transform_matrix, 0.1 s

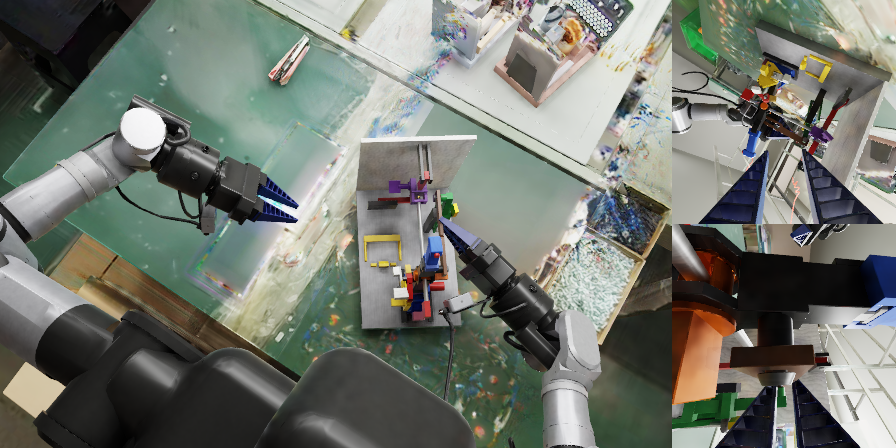R 453 7 192, 19 98 3, -2 -3 100, 17. L 317 241 230, 19 -84 -51, 73 47 -50, 35. Camera 118 25 1130, 24 15 -96, 53 -85 0
right matrix: -0.981 -0.019 0.191 0.453 0.191 -0.025 0.981 0.007 -0.014 0.999 0.028 0.192; gripper: 0.017
left matrix: -0.659 0.727 0.192 0.317 0.278 0.474 -0.836 0.241 -0.699 -0.497 -0.514 0.230; gripper: 0.035

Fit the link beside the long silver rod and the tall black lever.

right matrix: -0.981 0.010 0.191 0.452 0.191 -0.008 0.982 0.006 0.011 1.000 0.006 0.187; gripper: 0.000
left matrix: -0.660 0.727 0.192 0.317 0.279 0.473 -0.836 0.241 -0.698 -0.498 -0.514 0.230; gripper: 0.036
